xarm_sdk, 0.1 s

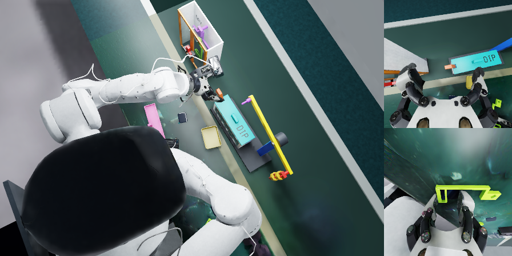R 163 48 12, -2 0 -100, 89 -46 -2, 48. L 457 250 206, 79 -11 -60, -14 -99 0, 120. Camera 187 -75 1213, 10 21 -97, 90 -45 0
right.set_servo_cartesian([162.9, 47.6, 12.1, -178.8, 0.6, 62.3])
right.set_gripper_position(342)
left.set_servo_cartesian([456.6, 250.0, 206.0, -179.7, -53.1, -8.2])
left.set_gripper_position(850)

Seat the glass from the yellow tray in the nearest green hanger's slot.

right.set_servo_cartesian([160.0, 48.5, 11.1, -178.3, 0.7, 62.4])
right.set_gripper_position(292)
